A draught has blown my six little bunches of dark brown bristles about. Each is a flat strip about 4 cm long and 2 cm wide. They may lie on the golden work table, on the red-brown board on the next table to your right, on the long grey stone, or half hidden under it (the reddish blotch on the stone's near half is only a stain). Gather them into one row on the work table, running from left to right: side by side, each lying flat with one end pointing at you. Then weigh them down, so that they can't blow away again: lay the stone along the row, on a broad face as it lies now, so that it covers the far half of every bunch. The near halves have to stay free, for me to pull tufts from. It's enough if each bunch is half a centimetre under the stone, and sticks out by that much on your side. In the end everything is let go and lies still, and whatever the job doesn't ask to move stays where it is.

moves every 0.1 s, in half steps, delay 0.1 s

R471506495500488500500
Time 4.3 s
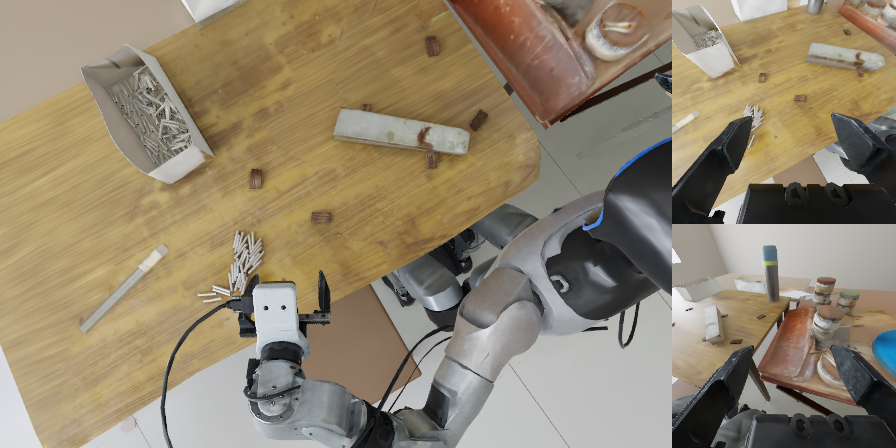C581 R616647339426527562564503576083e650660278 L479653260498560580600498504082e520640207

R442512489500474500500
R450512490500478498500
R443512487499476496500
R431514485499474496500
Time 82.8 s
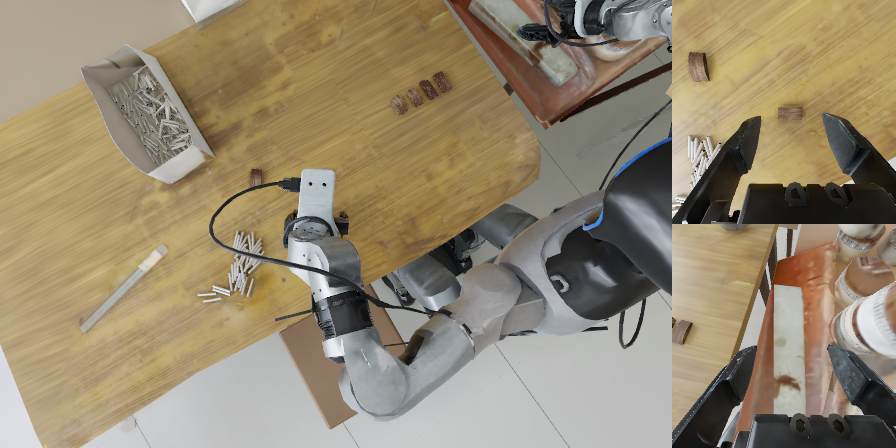C581 R581675372456574550574499567076e632645324 L489680285502591542600501494063e506626229

L499502496
L497502496
L499502496
L497502496
L497502496
L497502496
L497502496
L497502496
L497502496
L497502496
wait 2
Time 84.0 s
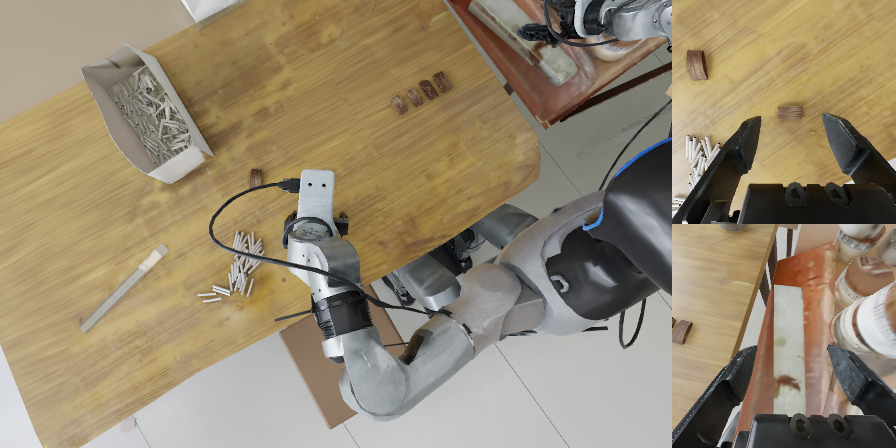C581 R581675372456574550574499567076e632645324 L489681285502591542600500494063e506626229

hold
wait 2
L500508502500500500495
L498518502500502500495
L499530504
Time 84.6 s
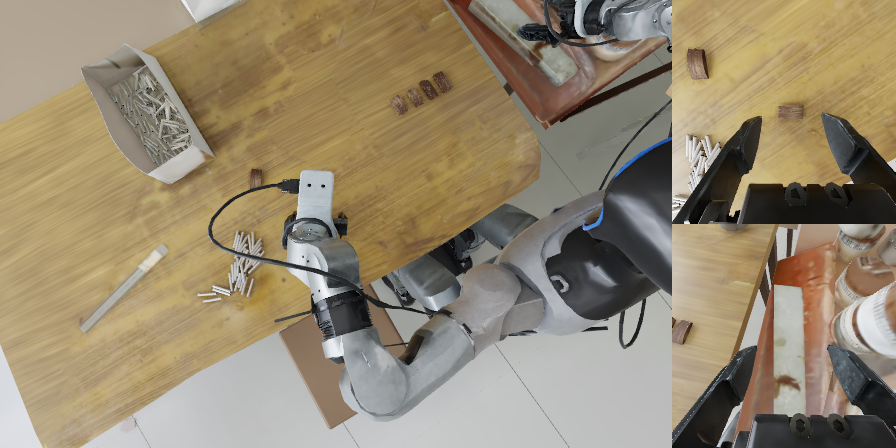C581 R581675372456574550574499567076e632645324 L488681285502591542600500494060e506626229

L498536502
L503538495
L506536489
L509524491
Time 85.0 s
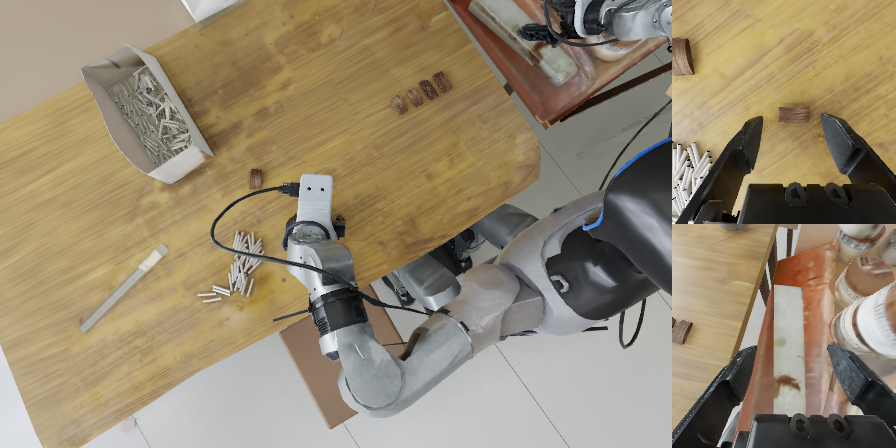C581 R581675372456574550574499567076e632645324 L488687284502591542600500494059e506626229

L510514496
L509514494496502499495
L509514494495502497495
L507514495495502497490
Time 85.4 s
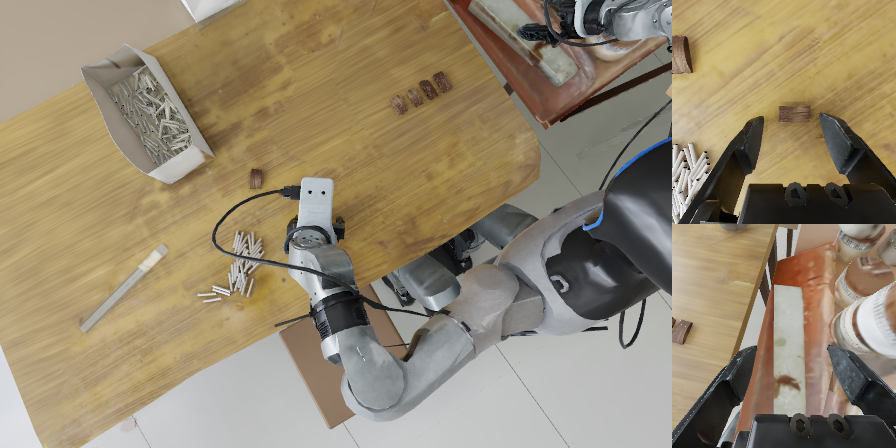C581 R581675372456574550574499567076e632645324 L488687284502590544600501494056e506626228

L507514495495502497490
L507514493496500499490
L507514493494500499490
L507514493493500497490
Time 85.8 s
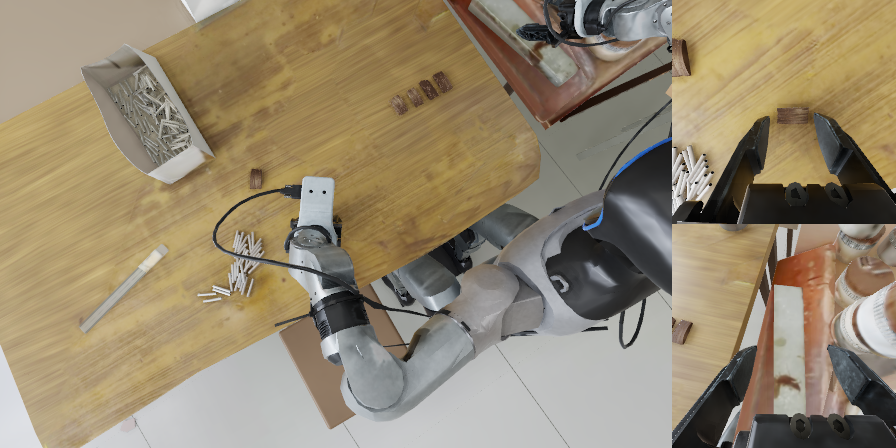C581 R581675372456574550574499567076e632645324 L489687285502590544600501493043e506626229

L505514491493500497490
L505514491494500499490
L505514491494500499490
L504514489493500497495
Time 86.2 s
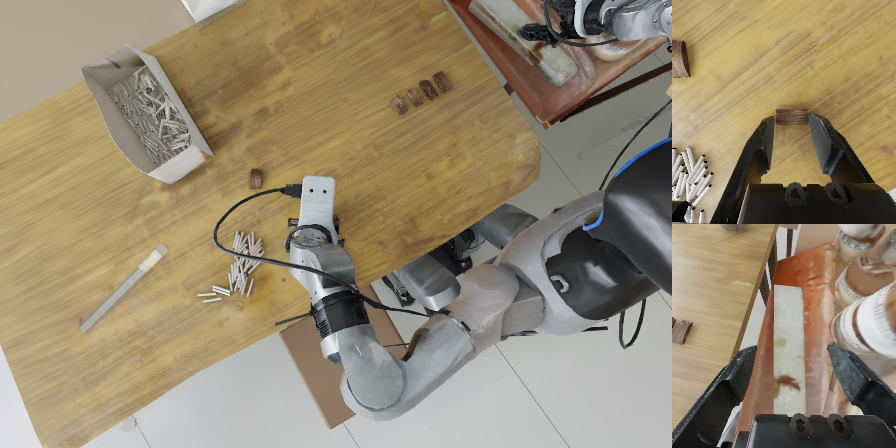C581 R581675372456574550574499567076e632645324 L489687285502590544600501493034e506626229

L504514489493500497495
L501498496493500497495
L498480500494500499505
L498468500
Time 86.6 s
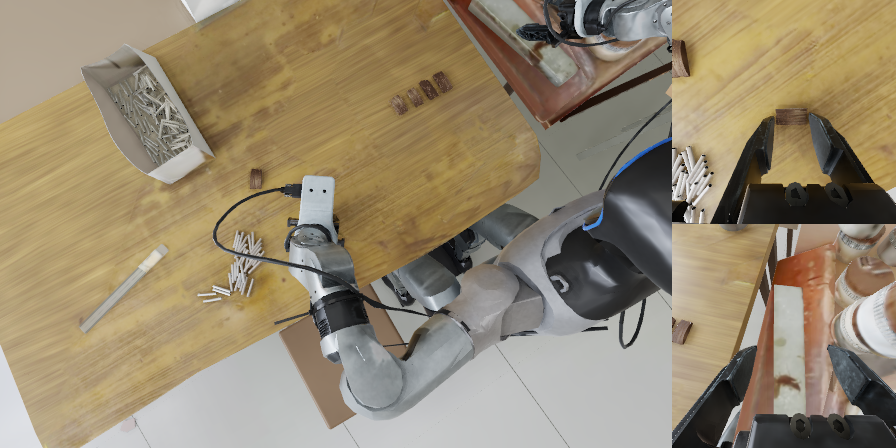C581 R581675372456574550574499567076e632645324 L489687285503590543600500493034e506626229

L499458504
L500474500
L498488498
L498496500
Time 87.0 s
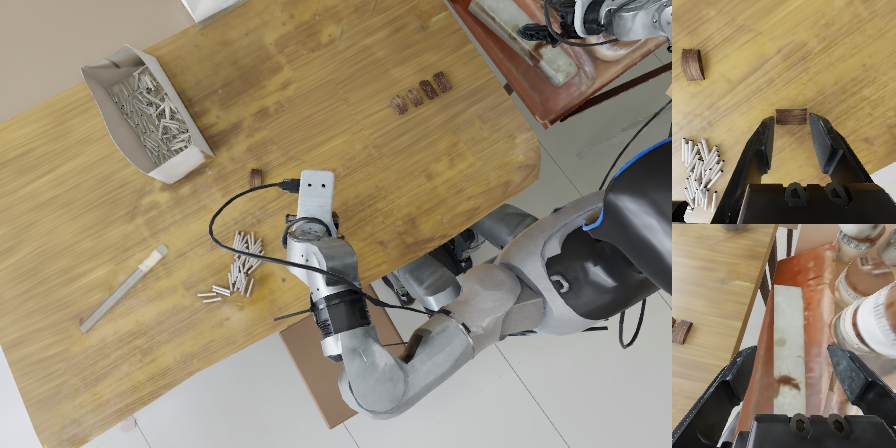C581 R581675372456574550574499567076e632645324 L489682285503591542600500494034e506626229

L496496501
L498498500
L498498502
L498498502
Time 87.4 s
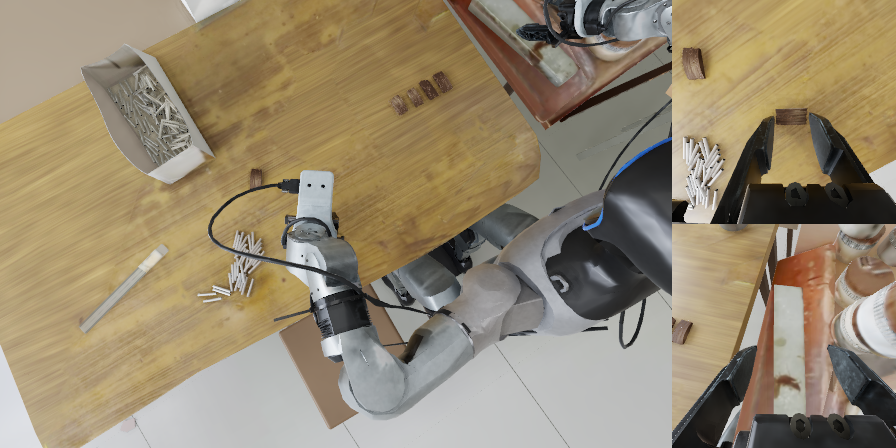C581 R581675372456574550574499567076e632645324 L489682285503591541600500494034e506626229

hold
hold
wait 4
L514498522500514500507
L525496545500526500500
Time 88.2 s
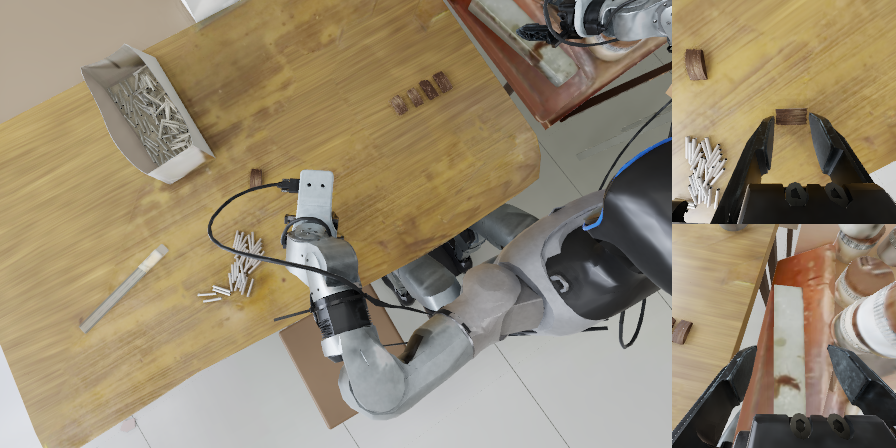C581 R581675372456574550574499567076e632645324 L489681285503591541600500492034e505627230

L534496561500536500500
L534496563498538502500
L519498544498526502500
L519500542499526504500
